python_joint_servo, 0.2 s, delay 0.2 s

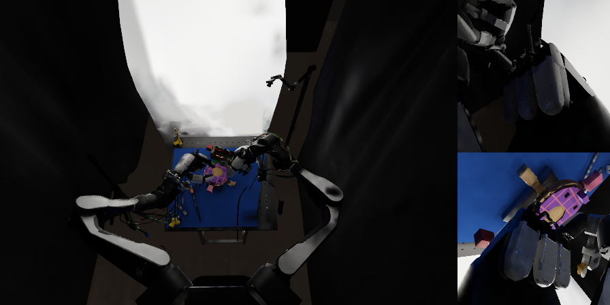R joints 0 -74 79 9 -59 -4, 405 -26 164, -28 94 -18, -56 -1 83, 11, tips 47 92 64, 49 54 69, 27 75 4, 40 74 -11, 54 71 -26. L joints 41 -51 45 -18 -57 29, 397 40 206, -16 -98 9, 91 -12 39, 26, tips 30 -101 71, 28 -51 74, 13 -73 13, 26 -76 -3, 41 -77 -15. Camera -139 -24 1206, 53 0 -85, 0 -100 0
right.servo_j([0.004, -1.290, 1.384, 0.151, -1.029, -0.061])
right.gripper.move(0.011)
right.move_thumb(0.047, 0.092, 0.064)
right.move_index(0.049, 0.054, 0.069)
right.move_middle(0.027, 0.075, 0.004)
right.move_ring(0.040, 0.074, -0.011)
right.move_little(0.054, 0.071, -0.026)
left.servo_j([0.716, -0.891, 0.794, -0.310, -0.989, 0.512])
left.gripper.move(0.026)
left.move_thumb(0.030, -0.101, 0.071)
left.move_index(0.028, -0.051, 0.074)
left.move_middle(0.013, -0.073, 0.013)
left.move_ring(0.026, -0.076, -0.003)
left.move_little(0.041, -0.077, -0.015)

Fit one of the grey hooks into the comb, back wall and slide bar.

right.servo_j([-0.046, -1.222, 1.300, 0.250, -0.971, 0.006])
right.gripper.move(0.000)
left.servo_j([0.718, -0.886, 0.794, -0.313, -0.993, 0.517])
left.gripper.move(0.032)
left.move_index(0.028, -0.052, 0.073)
